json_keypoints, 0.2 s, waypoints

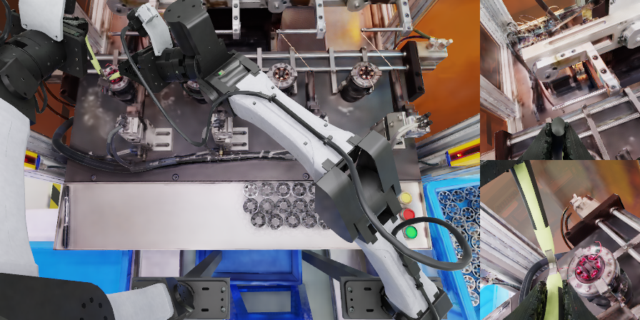R 444 311 171, 14 95 -29, 76 -29 -58, 14. L 479 362 243, 84 -14 -52, -30 -93 -23, 10. Camera 151 86 636, 23 1 -97, 0 -100 -2
{"right": {"points": [427.4, 197.2, 206.2, 431.1, 315.6, 180.8, 456.6, 305.7, 161.0]}, "left": {"points": [377.7, 378.9, 306.3, 474.2, 348.7, 240.0, 483.0, 376.1, 246.9]}}

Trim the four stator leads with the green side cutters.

{"right": {"points": [428.5, 196.1, 203.0, 434.6, 313.3, 174.7, 455.2, 305.2, 158.8]}, "left": {"points": [377.3, 363.3, 304.9, 473.9, 341.3, 236.5, 481.0, 358.4, 244.0]}}
